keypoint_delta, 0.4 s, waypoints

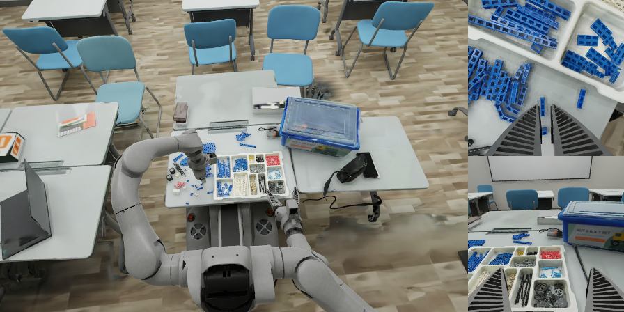R 188 1112 502, -7 37 93, 100 3 7, 119. L -197 1233 614, 0 100 -1, 44 -1 -90, 15. Camera 1271, -2 85 53, 100 3 0

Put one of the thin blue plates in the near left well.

L499523502500500497496500505
